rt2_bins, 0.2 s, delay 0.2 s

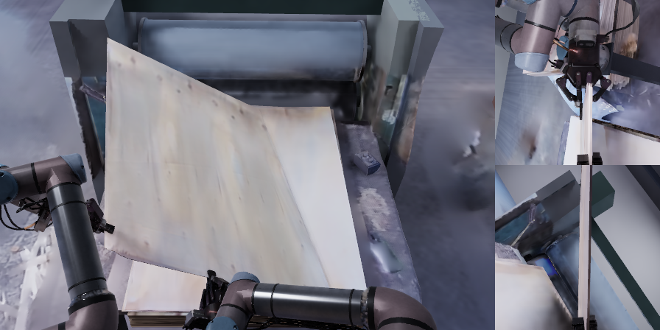R 244 109 380, 98 18 -3, 12 -53 84, 4. L 262 371 549, -7 -84 -53, -13 54 -83, 4. Camera -556 20 1494, 75 -1 -66, 0 -100 1

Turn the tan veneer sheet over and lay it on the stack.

0 127 134 129 129 128 137 255 117 133 130 128 129 138 255
